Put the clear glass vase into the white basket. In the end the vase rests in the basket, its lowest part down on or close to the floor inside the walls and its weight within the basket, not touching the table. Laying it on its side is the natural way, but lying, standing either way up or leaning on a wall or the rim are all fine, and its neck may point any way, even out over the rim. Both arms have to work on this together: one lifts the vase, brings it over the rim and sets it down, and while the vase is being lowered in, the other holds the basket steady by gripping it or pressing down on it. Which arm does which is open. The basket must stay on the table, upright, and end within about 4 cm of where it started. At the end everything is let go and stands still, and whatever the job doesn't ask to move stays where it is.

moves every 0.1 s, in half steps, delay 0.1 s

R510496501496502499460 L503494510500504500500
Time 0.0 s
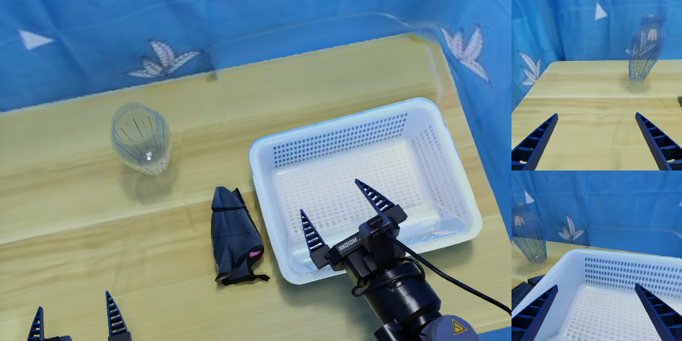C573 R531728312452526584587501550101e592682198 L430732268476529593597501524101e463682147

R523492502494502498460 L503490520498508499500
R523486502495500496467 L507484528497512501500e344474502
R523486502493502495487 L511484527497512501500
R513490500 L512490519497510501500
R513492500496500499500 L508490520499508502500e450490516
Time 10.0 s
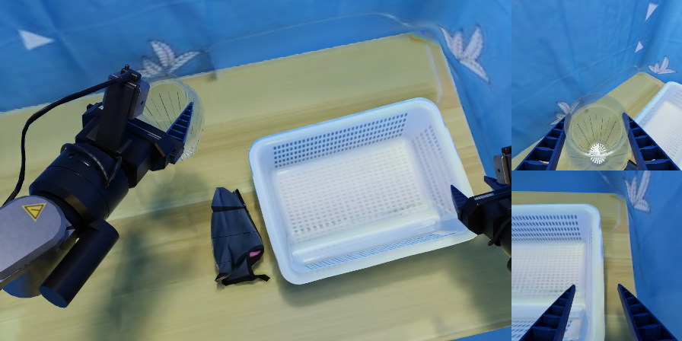C573 R590730318482574564596500527055e634630238 L471682334539541582590500457067e408621230

L499494502
L499494502
L501494503
L502496501
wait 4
R497508508 L511500498
R495516513 L523500495500504500490
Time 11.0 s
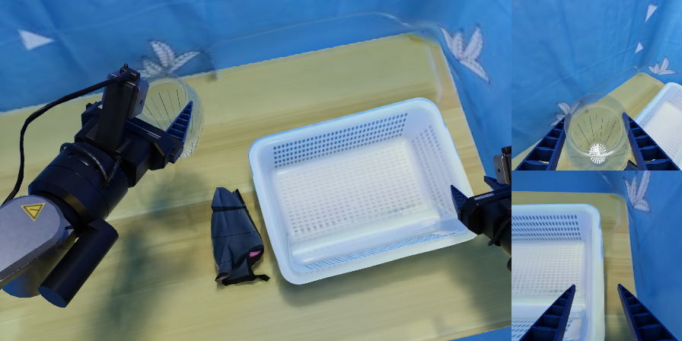C573 R590730318482574564596500527055e634631239 L471681334538541583591500458067e408621230

R494518517 L534500493500506500490
R494518517 L532500492500506500490
R494518517 L531502492
R493516514500500500487 L530502494500504500490
R493514513500500500487 L532500492500506500490
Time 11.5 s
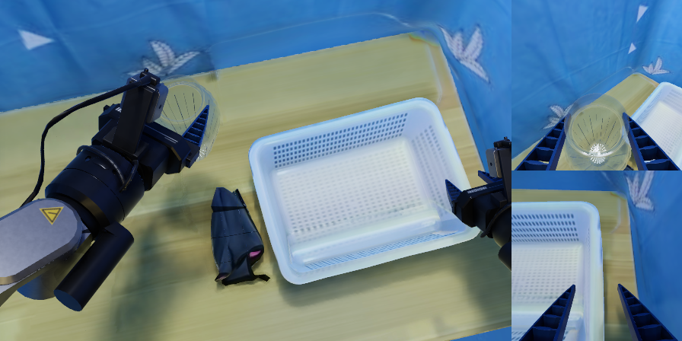C573 R589735322482574564596500527050e633635242 L478681333542541581589501454067e410621232

R494512511500500500493 L532500492
R496514511 L532500492498506499490
R496514511 L535502491498506499490
R494514511 L532502492500506500490
R492512510 L532502492
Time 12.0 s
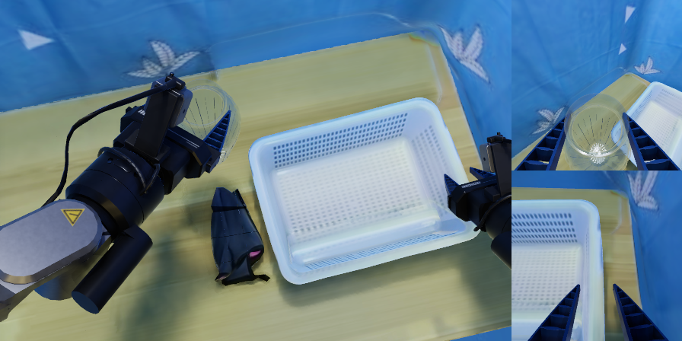C573 R589738325482575564596500527043e632638244 L485681331545541579587500450067e412621234

R493510508 L525500494
R496506505500500500465 L525500494500504500490
R497502501500500500465 L528500493500506500490
R498502499500500500479 L532500492500506500490
R499502497500500500488 L535500491500506500490
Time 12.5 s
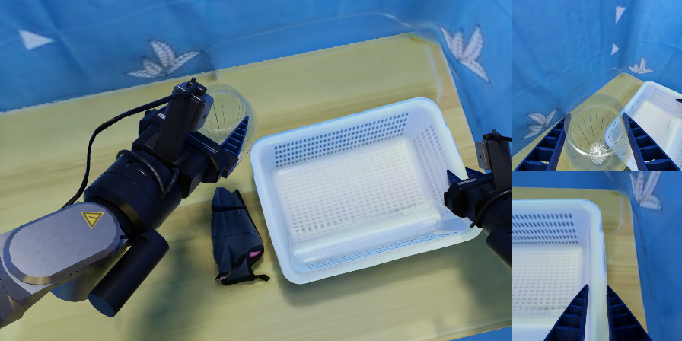C573 R588739326482574564596500527021e631640245 L492681330548541578585500447067e414622236

R499502497500500500488 L534500493
R498502499500500500488 L532500492500506500490
L532500492500506500490
L525500494
L525500494500504500490
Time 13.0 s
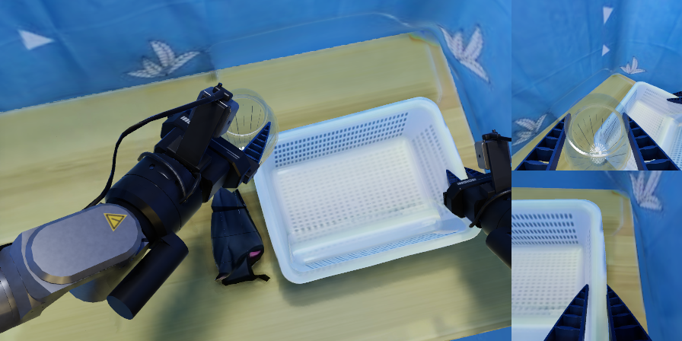C573 R588739326482574564596500527021e631640245 L499681328551541576583501444067e416622239

L531500492498506499490
L532500492498506499490
L532500492
L530502494500504500490
L533502491500506500490
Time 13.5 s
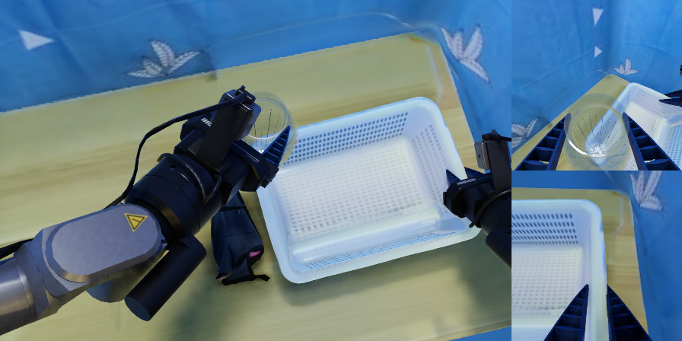C573 R588739326482574565596500527021e631640245 L506681326554541574581500441067e419622242

L532500492500506500490
L525500496
L523502495500504500490
L525504494500504500490
L532504494500506500490
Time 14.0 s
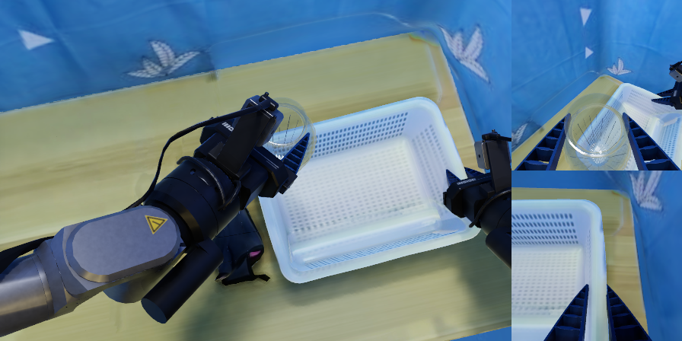C573 R588739326482574565596500527021e631640245 L513682325557541572578500438067e422622244

L532504494
L530504494500504500490
L530504494500506500490
L532504494
L523502495500504500490
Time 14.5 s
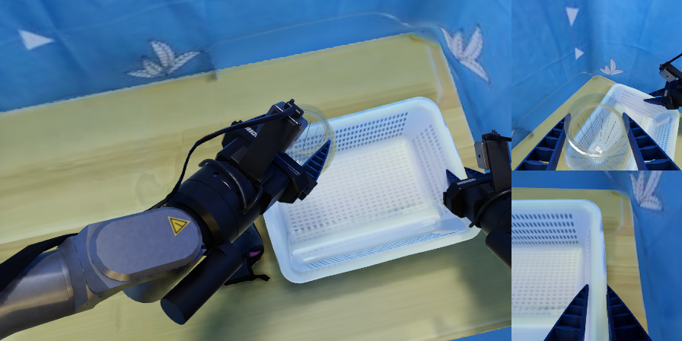C573 R588739326482574565596500527021e631640245 L520683323559541569576500435067e426624247

L521510495
L520518499500504500490
L524524494500506500490
L522524493
L523522495500504500490
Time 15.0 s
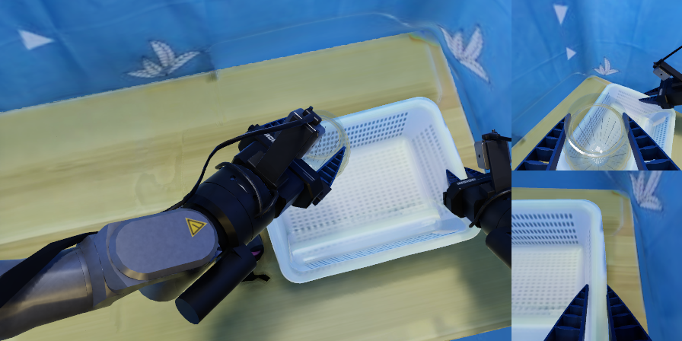C573 R588739326482574565596500527021e631640245 L525687322562541567574500432067e428627249

L524522494500506500490
L521522495498506499490
L517518495
L510520497
L507528498500502500490
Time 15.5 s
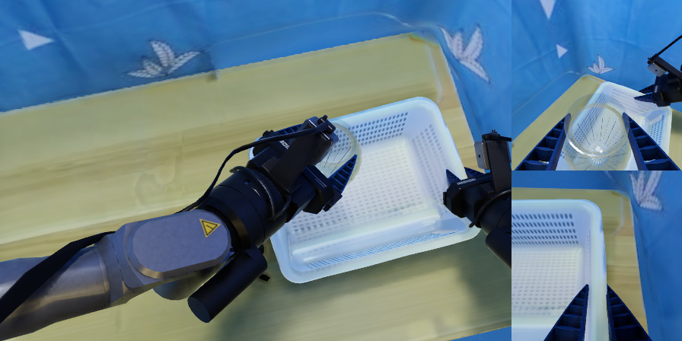C573 R588739326482574565596500527021e631640245 L529691321564541565571500430067e431632250

L507534498
L508532496500502500490
L508532494
L508532496498504499490
L508530496
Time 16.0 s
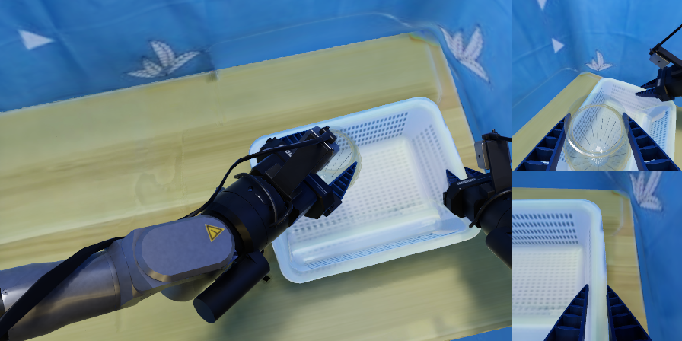C573 R588739326482574565596500527021e631640245 L531699321566541564569500428067e432639249

L505524498
L505522498
L503522497
L503522499
L503520497
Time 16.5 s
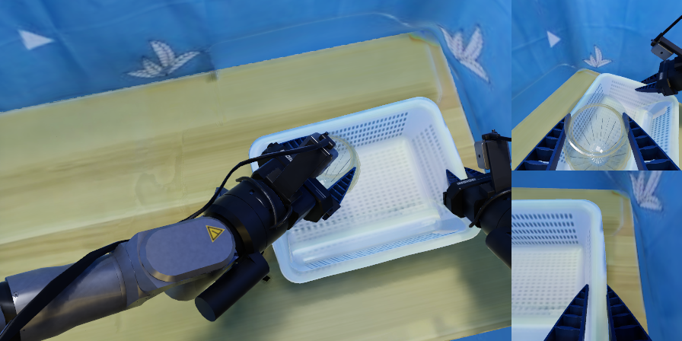C573 R588739326482574565596500527021e631640245 L531704321566541563569500428067e433644249

L503518497
L503516497
L503514497
L505512498
L505512498
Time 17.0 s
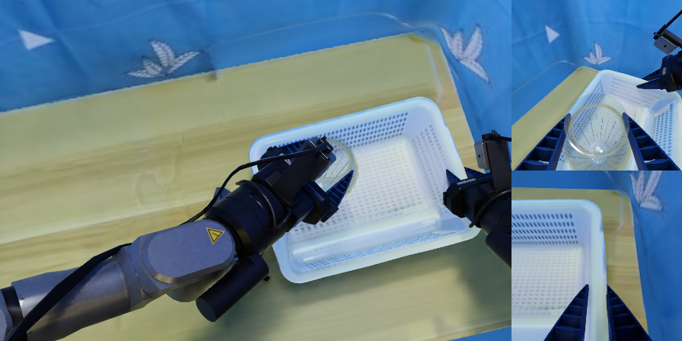C573 R588739326482574565596500527021e631640245 L531707321566541563569500428067e433647248

L503512497
L503512497
L503512497
L506512496
L506512496
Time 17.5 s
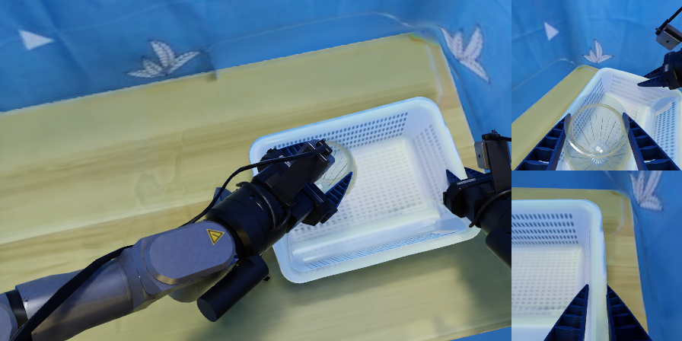C573 R588739326482574565596500527021e631640245 L531710321566541563569500428067e434649247

L503512497
L503512497
L503512497
L506510496
L505506498
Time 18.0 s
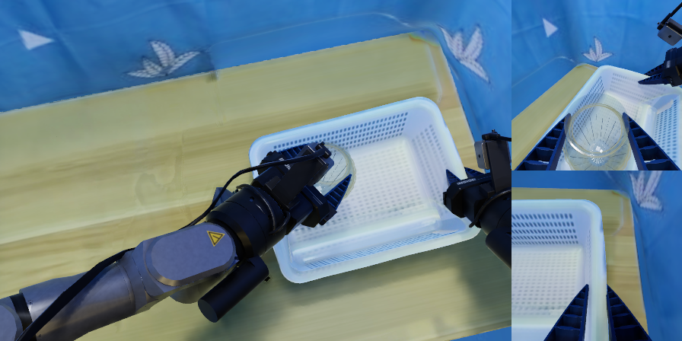C573 R588739326482574565596500527021e631640245 L531712321566541563569500428067e434652247

L505504498
L503502497
L504502495
L503502497
L503502497
L503502497
hold
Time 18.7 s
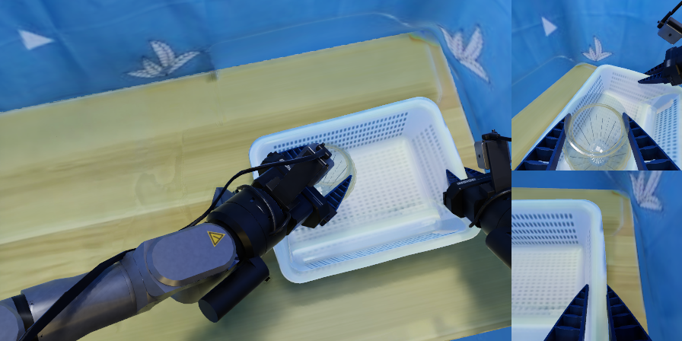C573 R588739326482574565596500527021e631640245 L531713321566541563569500428067e434652247

hold
L500504500
L500508500
L500510500
L500506500
L500506500
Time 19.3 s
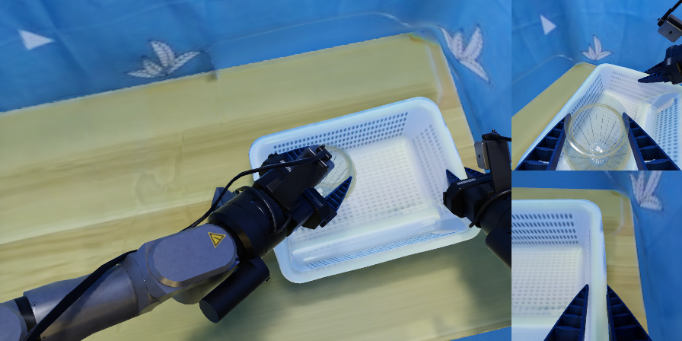C573 R588739326482574565596500527021e631640245 L531714321566541563569500428067e435654246

L501510498
L499514497
L497514497
R500500500 L500500500500500500490
hold
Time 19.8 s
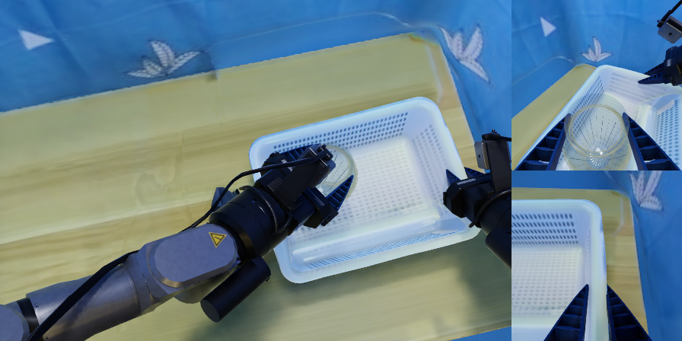C573 R588739326482574565596500527021e631640245 L532714321566540563569500428067e435655246

R501498498
R501496498
hold
R502498501500500500535 L500502500500500500534
R501498503500500500535 L500502500500500500534
R501496503500500500526 L500502500500500500526
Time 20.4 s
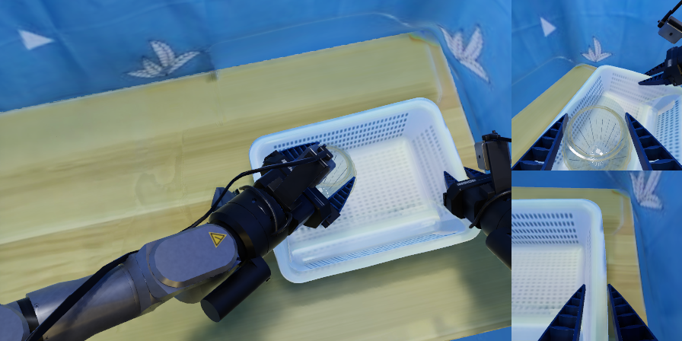C573 R588739326482575564596500527048e631640245 L532714321566540563569500428093e435655246

R501498503502500501506 L498502499500500500507
hold
hold
hold
R500492494 L492496493
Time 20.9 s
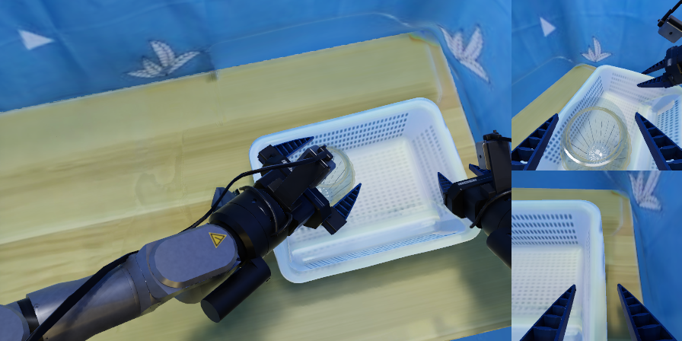C573 R588739326482574565596500527054e632639244 L532714321567540563569500427100e434654246

R502484488 L484490486
R503480484 L479488482
R507482486 L480488480
R506488489 L486490486
R509466476 L470468470
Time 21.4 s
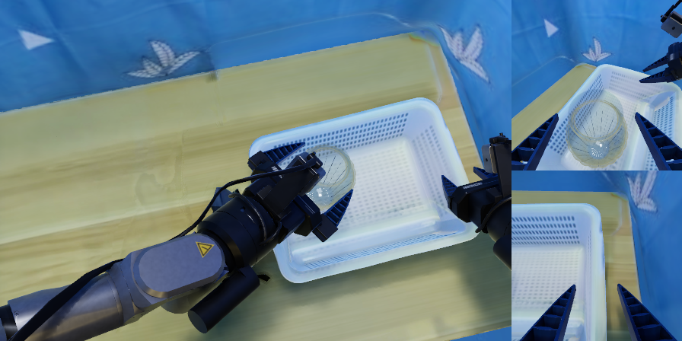C573 R589735323482574565596501527054e633633241 L528711317566539563569500428100e428650243

R512440460 L451444453
R514428456 L447424453
R515428457 L455416459
R509458474 L476446477
R507490486 L492482493
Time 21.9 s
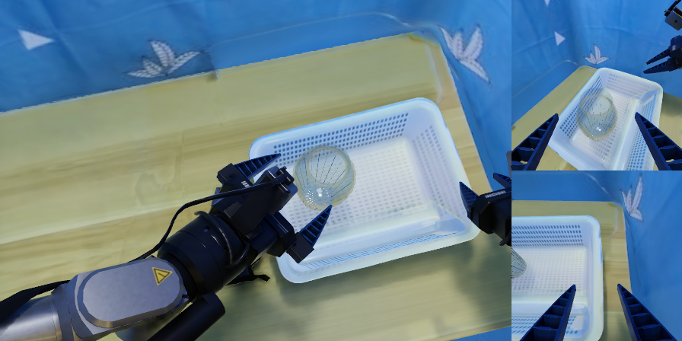C573 R591719315482574565596500527054e634620236 L517695308566539564569501428100e417639239

R501500496
hold
hold
hold
hold
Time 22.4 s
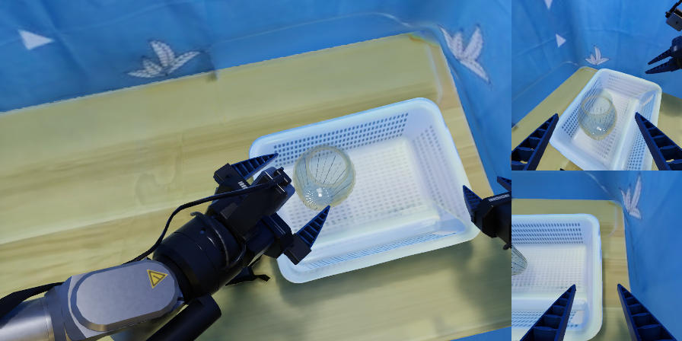C573 R591719315482574565596500527054e634619235 L517695307566539564569501428100e416637238

hold
hold
hold
hold
hold
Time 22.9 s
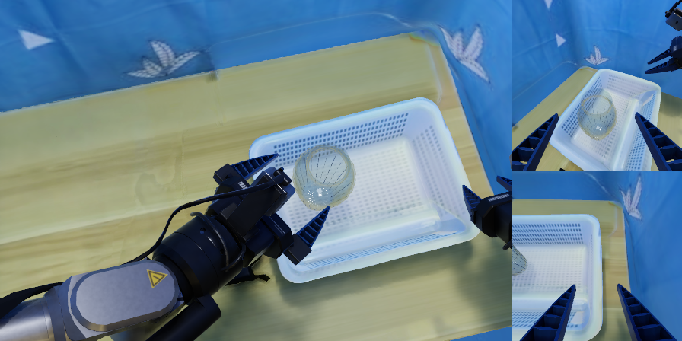C573 R591719315482574565596500527054e634619235 L517695307566540563569500428100e416637238

hold
hold
hold
hold
hold
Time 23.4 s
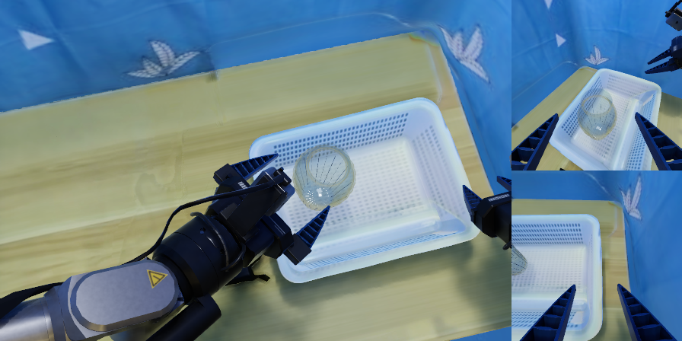C573 R591719315482574565596500527054e634619235 L517695307566540563569500428100e416637238

done
